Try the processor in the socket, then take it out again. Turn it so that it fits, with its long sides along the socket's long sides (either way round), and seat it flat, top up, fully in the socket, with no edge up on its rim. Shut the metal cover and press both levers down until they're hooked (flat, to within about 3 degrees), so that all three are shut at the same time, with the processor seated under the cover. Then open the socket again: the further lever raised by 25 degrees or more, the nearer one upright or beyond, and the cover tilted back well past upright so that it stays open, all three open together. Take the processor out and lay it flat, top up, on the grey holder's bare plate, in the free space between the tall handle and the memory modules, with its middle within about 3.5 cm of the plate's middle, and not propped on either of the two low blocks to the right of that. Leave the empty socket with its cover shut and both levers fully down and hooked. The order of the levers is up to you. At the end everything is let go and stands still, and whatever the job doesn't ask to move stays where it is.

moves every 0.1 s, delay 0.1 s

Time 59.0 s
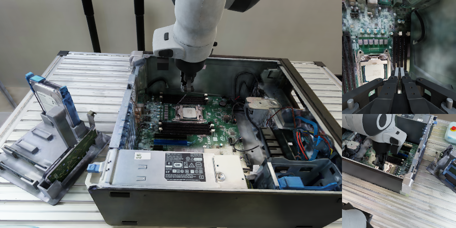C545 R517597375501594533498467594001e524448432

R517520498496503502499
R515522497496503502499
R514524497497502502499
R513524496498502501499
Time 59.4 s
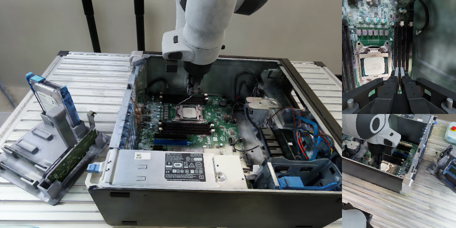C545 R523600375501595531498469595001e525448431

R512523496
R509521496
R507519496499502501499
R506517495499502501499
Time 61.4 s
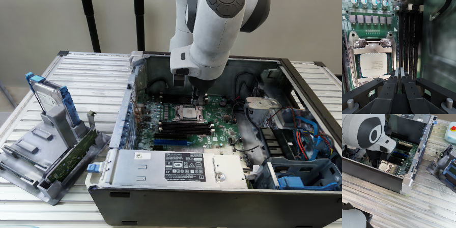C545 R527610376500595530500470595001e525451419

R500503495
R500503495
R500503495
R500503495
R500503495
R500503495
R500503495
R500503495
R500501497
R500499499
R500497500
R500495502
R499488502
R498481502498501499499
R496476493493501499499
R493472484489501499499
R490472475484500499499
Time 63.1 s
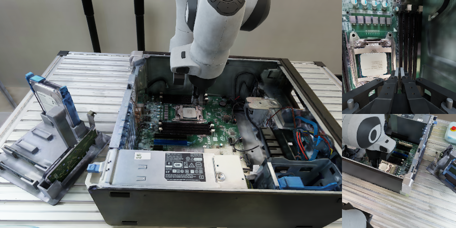C545 R527609376499596529500471596001e525451421

R488473465480500499499
R487478462479500499540
R485481459479500499540
R484485461481500499540
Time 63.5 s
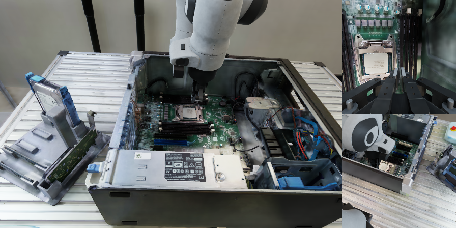C545 R526607372499598518501482598009e525449426

R484493483488499499540
R486502497491498499540
R487506503492498499540
R487510506493498499540
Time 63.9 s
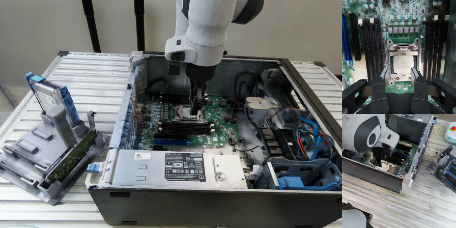C545 R523604362500600503502497600044e524449426

R487511506494498500537
R488512506495499500528
R489512506497499500519
R490510506498498500511
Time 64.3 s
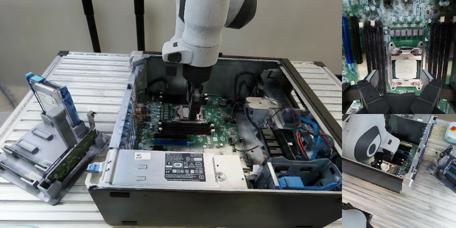C545 R522607362500600496502504600078e524450422

R491509506
R491509506
R491509506
R492507506
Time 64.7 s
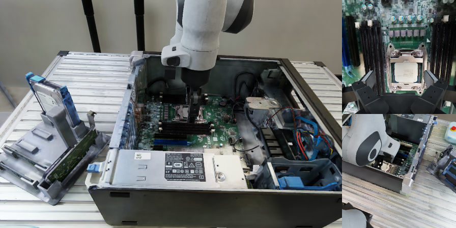C545 R522610362500600494502506600085e523452418

R493505506
R494502505
R494500504
R494499503
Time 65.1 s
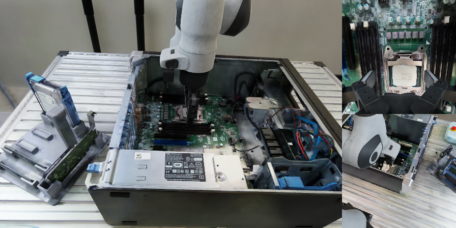C545 R521612363500600495502505600085e522452415

R494498503
R495498503
R497498503
R499498503
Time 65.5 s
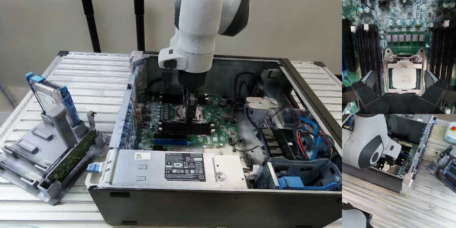C545 R520612363500600495501505600085e522453415

R500498503
R501498502
R500498501
R500498500
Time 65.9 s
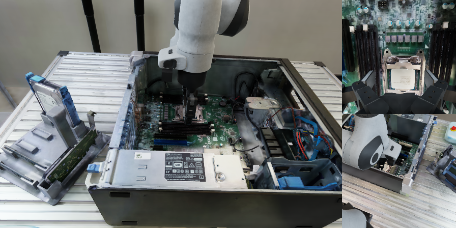C545 R520613364500600495499505600085e522452415

R500498500
R500498500
hold
hold
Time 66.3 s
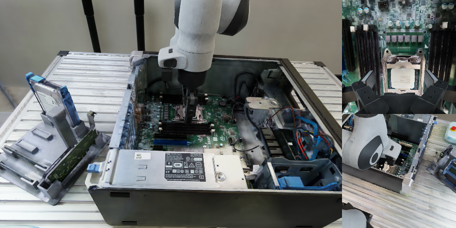C545 R520612364500600495499505600085e522452416

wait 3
R500502500
R500504500
R500505499499501500500
R501507499
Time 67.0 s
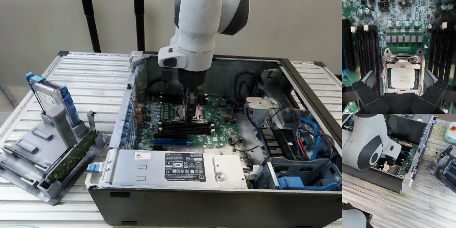C545 R520612364500600494500506600085e522452416

R501508499
R501509500
R501510500
R501510499
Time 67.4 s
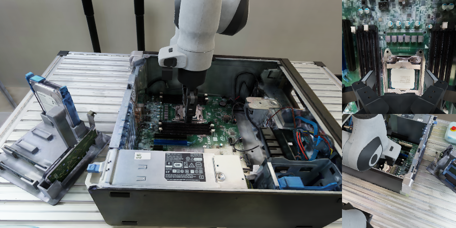C545 R520612364500600493499507600085e522452416

R501510499
R501510499
R501511499
R501512498
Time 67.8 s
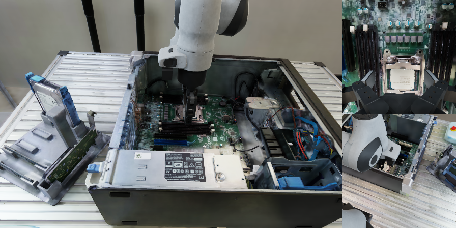C545 R520612364500600493499507600085e522453415

R501512498
R501511498
R501511497
R501510497
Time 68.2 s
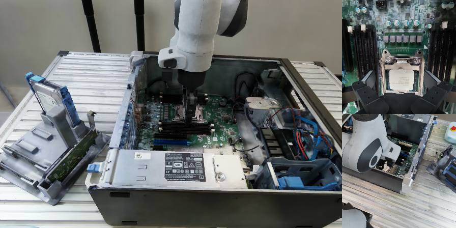C545 R520613364500600493499507600085e522453414

R501509494
R501507491
R501505488
R501503487
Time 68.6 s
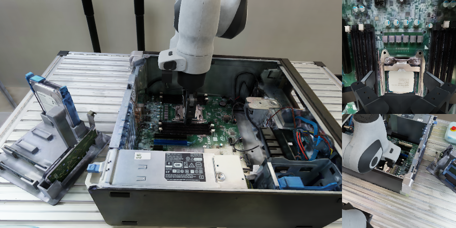C545 R520615364500600493499507600085e522454412

R500500500500500500500
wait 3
R500500492
R500500484
R500500484
R500500484
R500499484
R500497484
R500496484
R500494484
R499492485
R499490485
R498487486
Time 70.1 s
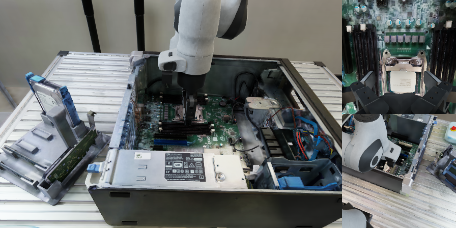C545 R520615364500600493499507600085e522454412

R497485487
R495482489
R493481491
R490479492
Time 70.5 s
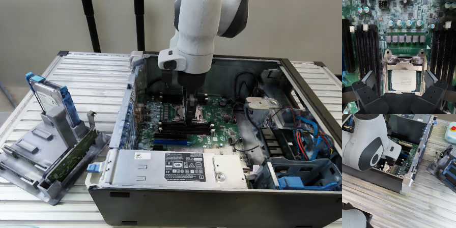C545 R520613363500600494500506600085e522453414

R488477492
R485476493
R484476493
R486479493
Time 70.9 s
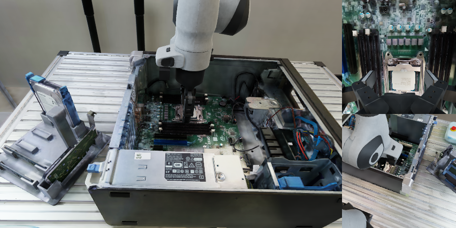C545 R518611363500600495500505600085e522452417

R490482493
R493485494
R496490499
R497492502
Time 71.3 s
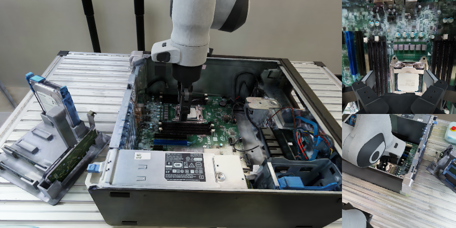C545 R516608361500600492500508600085e522451421

R497494503
R498494502
R499495501
R500497501
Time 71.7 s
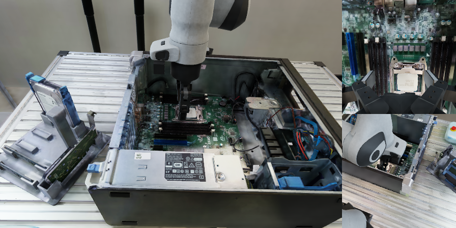C545 R515607361500600493500507600085e522450423

hold
hold
hold
R500502501
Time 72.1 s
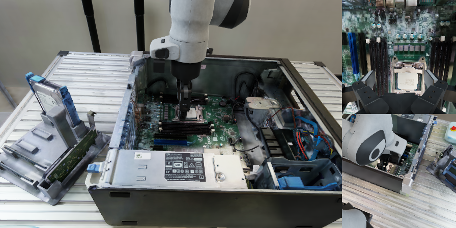C545 R515606361500600493499507600085e522450424

R500501501
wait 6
R510498500501501500500
R520494501503501500500
R530492501503501500500
R537490499503501500500
R539490498
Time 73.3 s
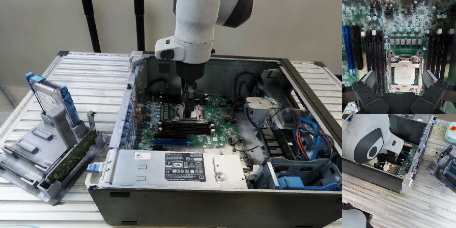C545 R519606363500600496499504600085e524449425

R539492498
R528494498
R525497499
R523499499
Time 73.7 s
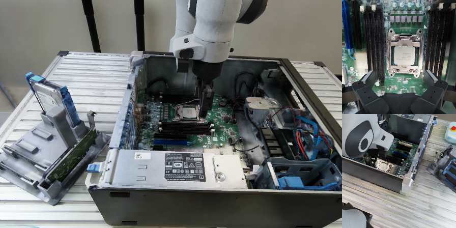C545 R529604363500600497498503600085e526449427

R519499499
R514504499
R509508498
R506511498
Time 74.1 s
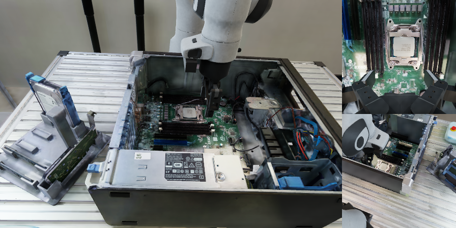C545 R533604363500600497499503600085e527449427

R505513497
R503514495
R502515494
R501515493
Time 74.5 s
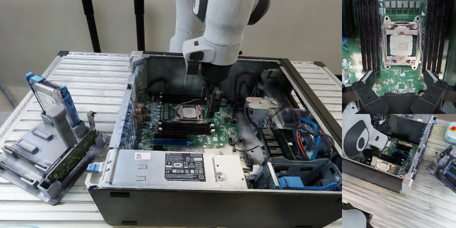C545 R534607365500600498498502600085e527450425

R501513492498502499500
R502510492
R503507492
R503504492
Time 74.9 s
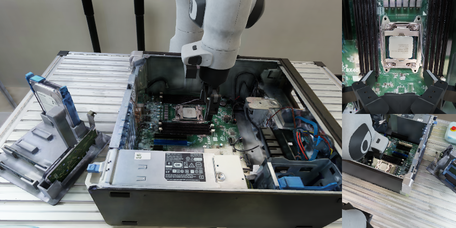C545 R534609365500600498498502600085e526451421

R503503492
R502503494
R501503496
R501502499
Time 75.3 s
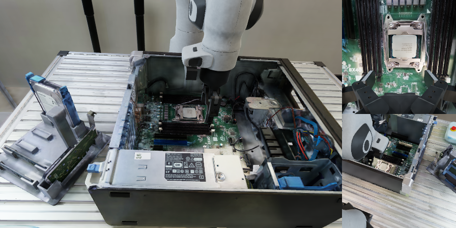C545 R534610363500600497500503600085e526451419

hold
hold
hold
hold
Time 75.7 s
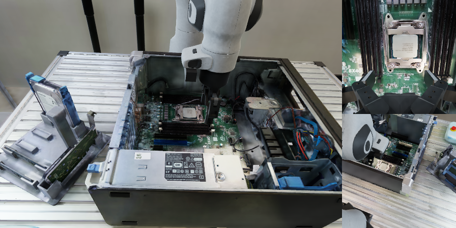C545 R534610363500600497500503600085e525452417

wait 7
R499499499
R498499498
R497499498
R496499497
R496499498
R495499498
R494498499
R492498499
R491496499
R490494500
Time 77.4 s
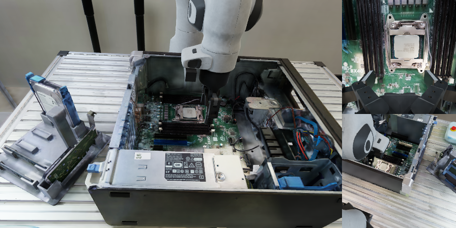C545 R534610362500600496501504600085e525452418

R489491501
R489489502
R488486505
R486485507502498501500
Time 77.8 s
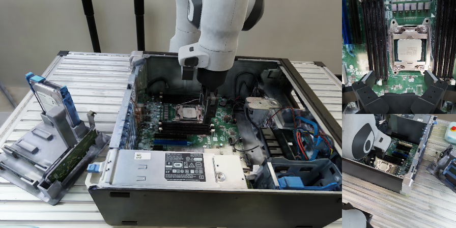C545 R532608360501600495502505600085e525451420

R484483509502498501500
R482482509502498501500
R479482510502498501500
R476482510502498501500
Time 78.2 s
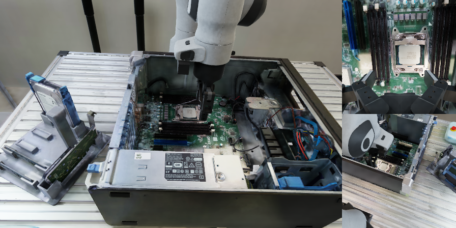C545 R529604360500600495502505600085e526449425

R472485510
R469488510
R468493510
R468497510502498500500
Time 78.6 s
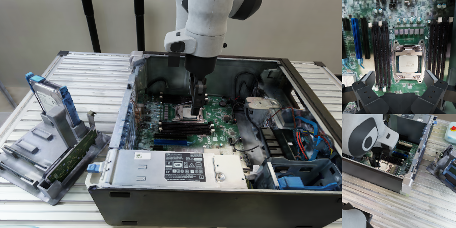C545 R522601361499600494502506600085e525448431

R470501510503498499500
R471504509503498499500
R477504508503498499500
R483505508503498499500
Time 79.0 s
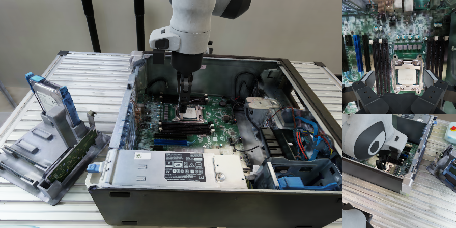C545 R514600361499600494502506600085e524448432

R496507507501497500500
R506509506500496500500
R513513506498494500500
R518516505497494500500
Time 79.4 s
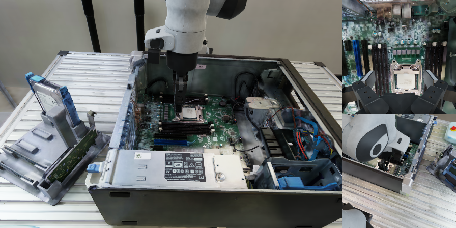C545 R512600362499600494502506600085e523448432

R515515505498495500500
R511517505499497499500
R507518503
R504518502
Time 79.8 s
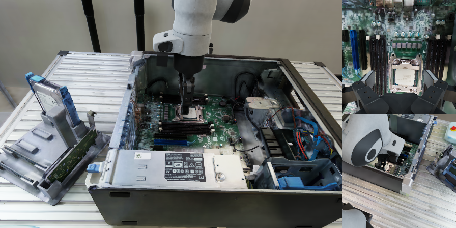C545 R516603363499600491498509600085e524449429

R502516503
R500515502
R500515501
R500515500
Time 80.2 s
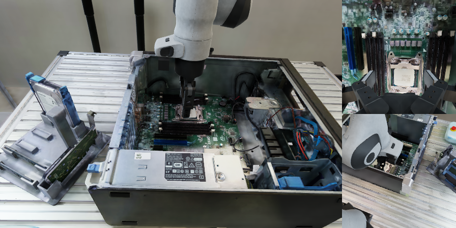C545 R517606363500600490499510600085e523450424

R500516500
R500515500
R500512499
R500510499
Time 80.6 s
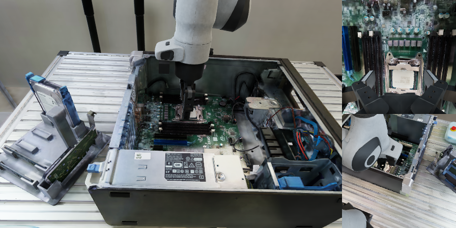C545 R518609364500600490498510600085e523451421

R499507498
R499506498
R499505498
R499505499
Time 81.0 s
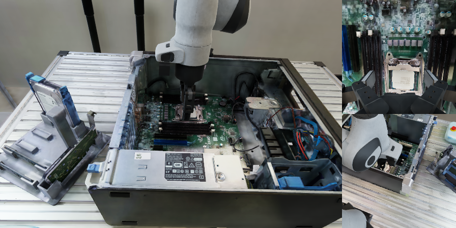C545 R518610364500600491498509600085e522451419

R499505499
R499504500
R499503500
hold
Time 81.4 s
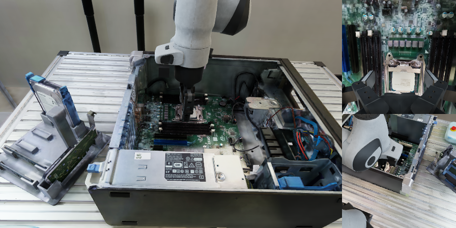C545 R518611363500600491497509600085e522452417

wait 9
R501498502
R502498503500502500500
R503497504
R505497506501503500500
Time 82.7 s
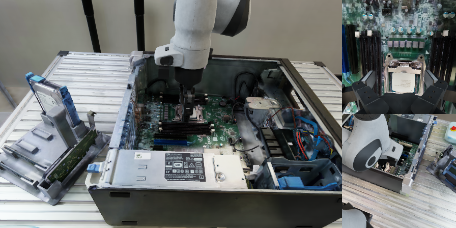C545 R517611363500600491497509600085e522452416

R512497506501503500500
R518497506501503500500
R524497506
R528497506
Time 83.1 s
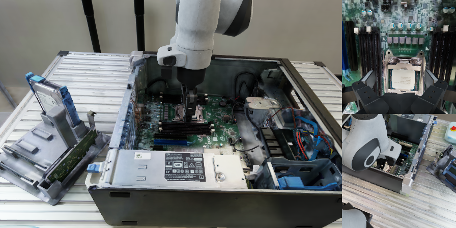C545 R520611363500600491498509600085e524452416

R522497505
R516497503
R509497501
R504497499500503499500
